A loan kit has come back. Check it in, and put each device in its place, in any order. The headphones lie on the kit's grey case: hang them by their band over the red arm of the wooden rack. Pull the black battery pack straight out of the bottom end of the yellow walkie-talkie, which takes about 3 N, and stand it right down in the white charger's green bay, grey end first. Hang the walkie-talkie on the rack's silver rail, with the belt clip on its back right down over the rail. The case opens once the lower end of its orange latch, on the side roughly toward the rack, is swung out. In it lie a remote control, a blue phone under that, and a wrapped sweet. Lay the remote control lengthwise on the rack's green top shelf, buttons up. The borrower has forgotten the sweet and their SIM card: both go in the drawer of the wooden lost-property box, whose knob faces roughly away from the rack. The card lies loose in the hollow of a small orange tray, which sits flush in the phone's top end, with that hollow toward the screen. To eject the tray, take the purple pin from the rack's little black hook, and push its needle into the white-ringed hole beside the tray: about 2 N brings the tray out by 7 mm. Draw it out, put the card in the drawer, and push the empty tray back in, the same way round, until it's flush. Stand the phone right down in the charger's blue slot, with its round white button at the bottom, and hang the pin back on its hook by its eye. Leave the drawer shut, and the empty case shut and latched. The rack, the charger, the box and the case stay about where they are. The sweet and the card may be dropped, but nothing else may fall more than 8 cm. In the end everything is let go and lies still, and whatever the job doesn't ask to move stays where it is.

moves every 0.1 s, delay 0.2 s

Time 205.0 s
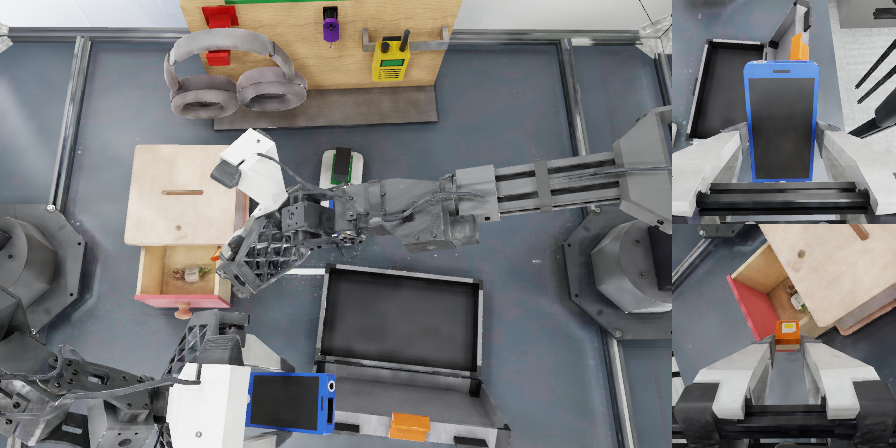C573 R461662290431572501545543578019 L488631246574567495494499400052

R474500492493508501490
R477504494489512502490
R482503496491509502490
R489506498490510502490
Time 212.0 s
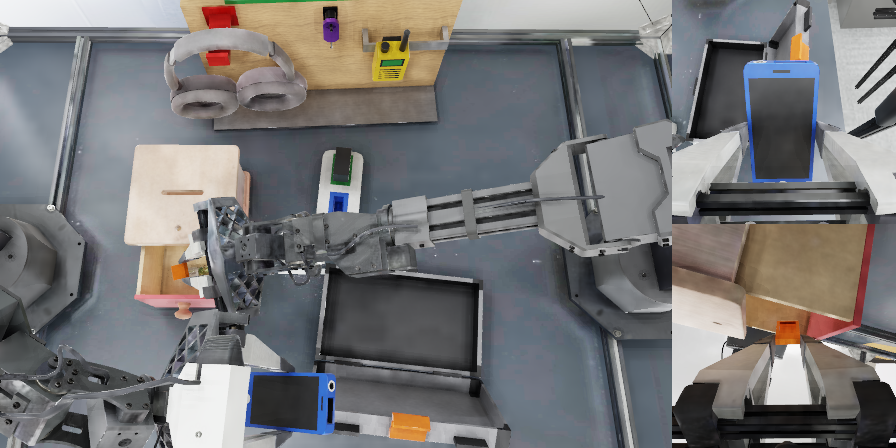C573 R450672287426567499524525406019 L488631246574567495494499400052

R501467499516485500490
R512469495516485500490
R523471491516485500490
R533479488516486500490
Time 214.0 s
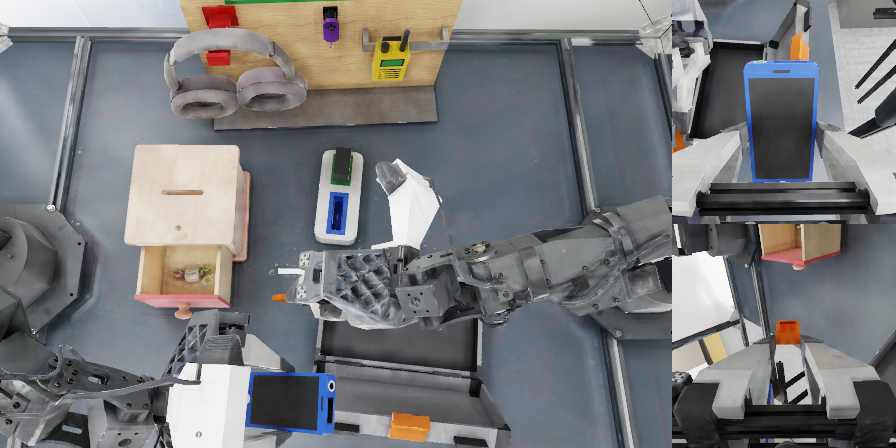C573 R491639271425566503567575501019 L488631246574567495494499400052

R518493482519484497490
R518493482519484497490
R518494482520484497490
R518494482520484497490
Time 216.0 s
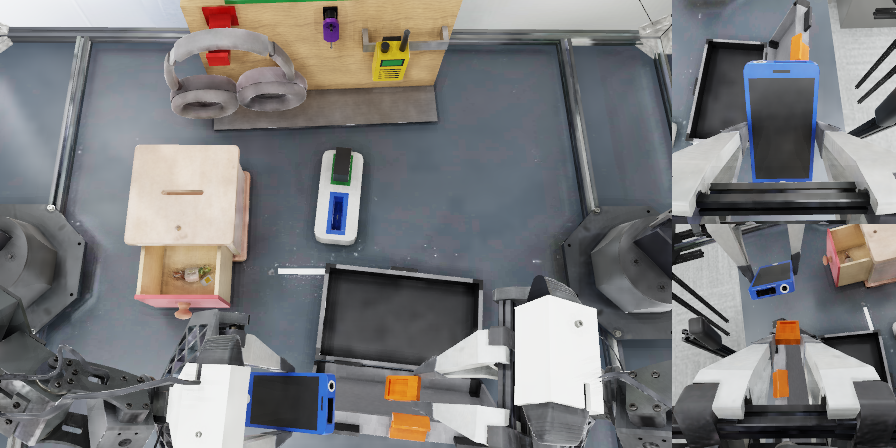C573 R514612247422563504512508599019 L488631246574567495494499400052

R482507490507495498490
R484510494504498499490
R485512495503499499490
R485513495
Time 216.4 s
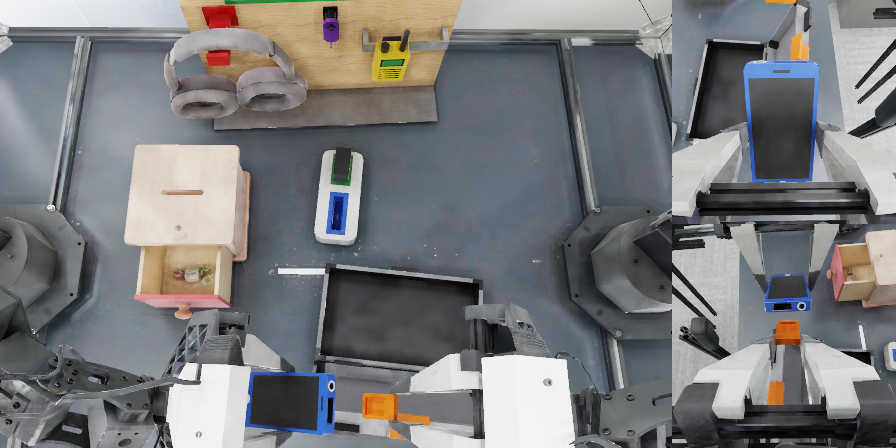C573 R510612244422563503505500600019 L488631246574567495494499400052

R486513496
R486513496
R486513496
R487512497
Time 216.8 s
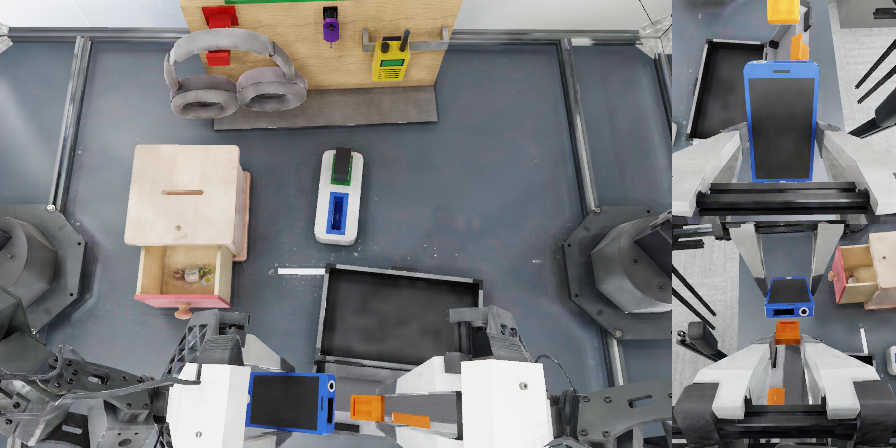C573 R507614244422563503504500600019 L488631246574567495494499400052

R489510497
R491509496
R493508496
R493508496
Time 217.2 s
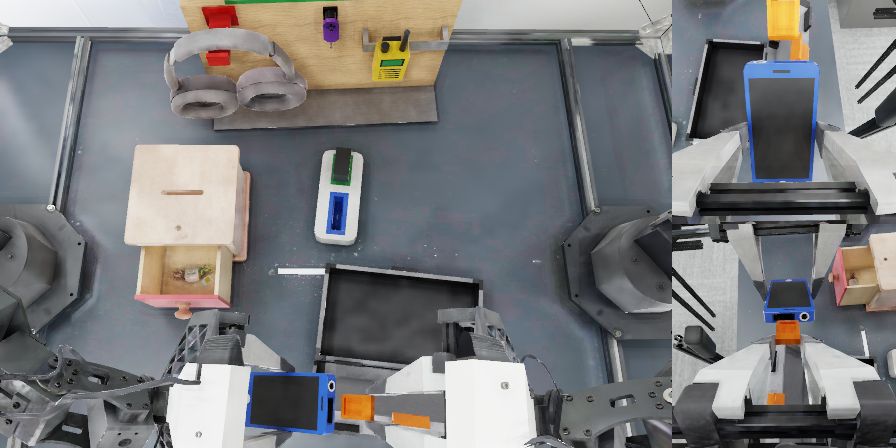C573 R506615244422563504505500600019 L488631246574567495494499400052

R493507496
R493507496
R495506497
R497503498
R498501499
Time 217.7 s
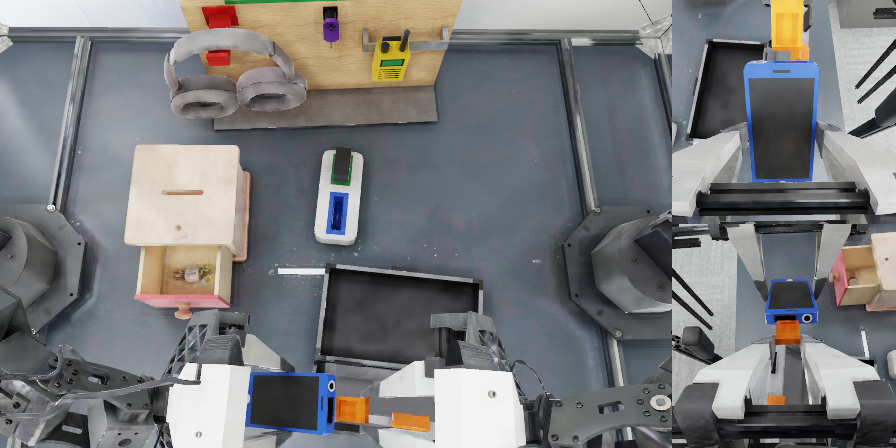C573 R505617243423563505504498600019 L488631246574567495494499400052

hold
hold
hold
hold
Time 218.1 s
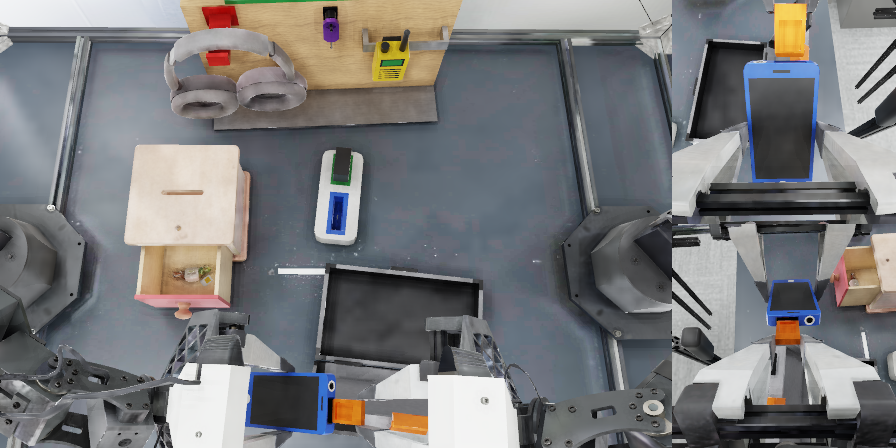C573 R504617243423563505504498600019 L488631246574567495494499400052

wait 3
R499501500
R499503500499499500490
R498504500
R497505501
R498507502
R498507501
R499507500
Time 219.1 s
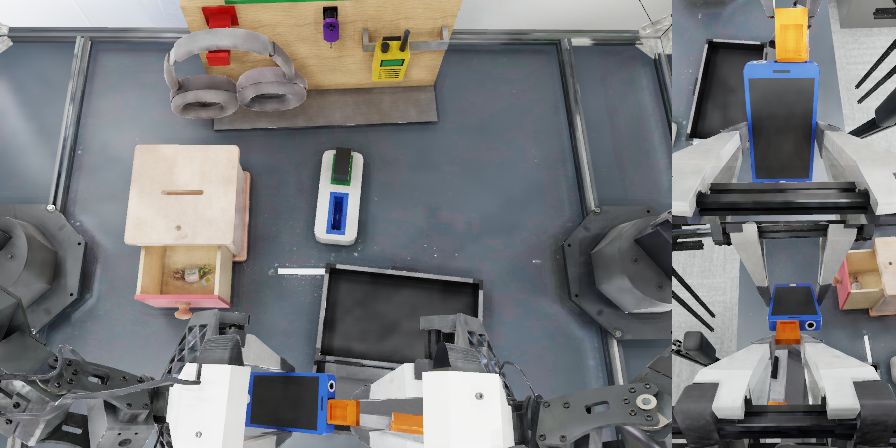C573 R503617243422563503503499600019 L488631246574567495494499400052

R499508501
R500507501
R500507502
R500507502
R500507502
R500507502
R500507502
R500505502
R500505502
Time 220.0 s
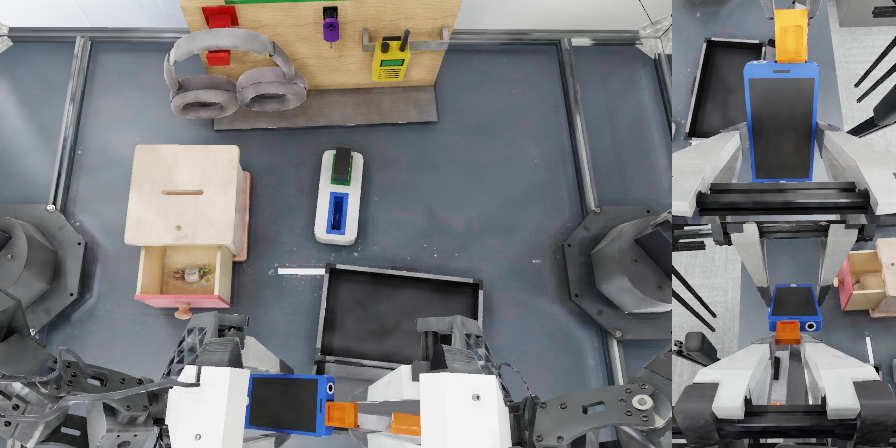C573 R503617242422563502503499600019 L488631246573568495494499400052

R500504501 L501498500
R500503501 L501497500
R500503501 L501497500
R500503501 L501497500
R500503501 L501497500
R500503501 L501497500
R500503501
R500503501
R500503501 L501498501
R500503501
R501501501
R503498500500500500490
R504500500
R505502499501501500490
R504502499
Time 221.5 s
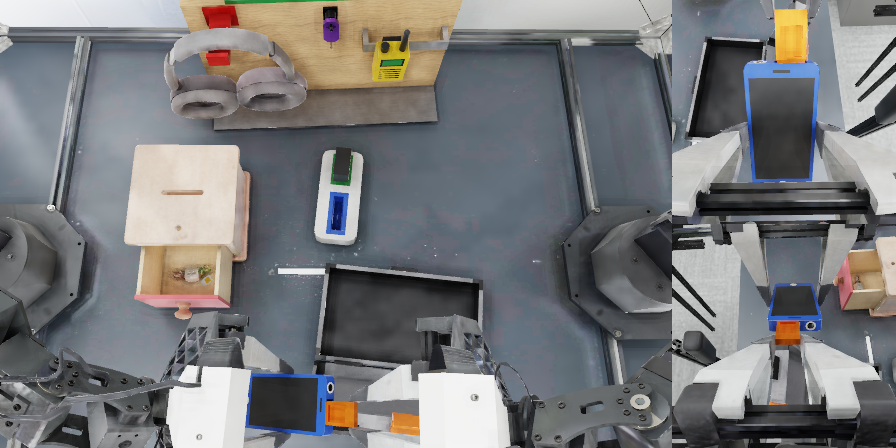C573 R503618243422563503503499600019 L488632246573568495494499400052

R503501498
R503499497 L497502497
R503499495 L496503497
R503499495 L497502496
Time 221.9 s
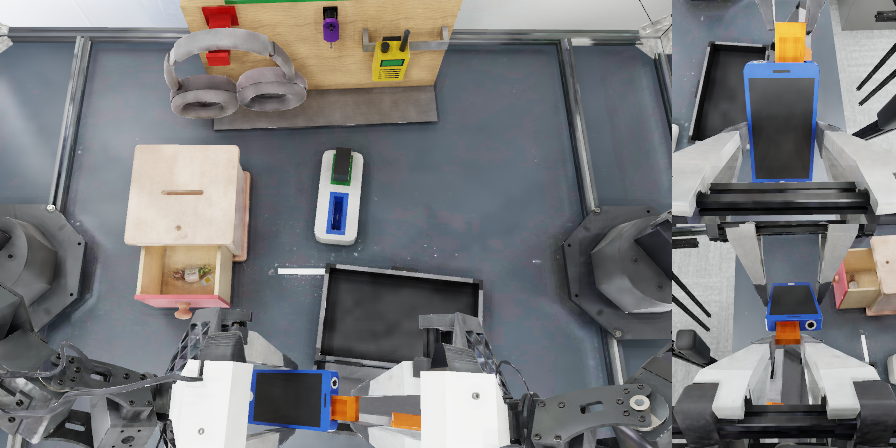C573 R503618244422563505504498600019 L489631247574567496495499400052

R503498496 L497502497
R503498497 L498502498
R503498496 L498502498
R502499496 L498501498
R502499497 L498501498
R502498497 L498501498
R502499497 L499501498
